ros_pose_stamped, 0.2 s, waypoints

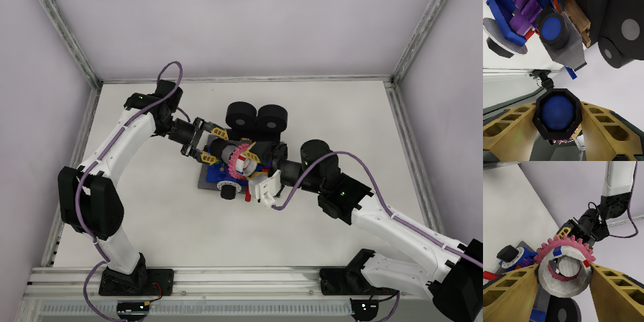R 224 -9 278, 39 88 -26, 42 8 90, 60. L 291 65 242, -16 -86 -48, 75 -42 51, 50. Camera -159 -4 966, 49 2 -87, 0 -100 -2
right_pose: {position: {x: 0.2241, y: -0.0088, z: 0.2777}, orientation: {x: 0.300, y: 0.734, z: 0.609, w: 0.016}}
right_gripper: {position: 0.0597}
left_pose: {position: {x: 0.2906, y: 0.0650, z: 0.2420}, orientation: {x: 0.799, y: 0.321, z: -0.273, w: 0.429}}
left_gripper: {position: 0.0501}

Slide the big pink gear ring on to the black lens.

right_pose: {position: {x: 0.2251, y: -0.0141, z: 0.2818}, orientation: {x: 0.309, y: 0.734, z: 0.605, w: 0.026}}
right_gripper: {position: 0.0190}
left_pose: {position: {x: 0.2953, y: 0.0688, z: 0.2391}, orientation: {x: 0.803, y: 0.326, z: -0.262, w: 0.424}}
left_gripper: {position: 0.0089}
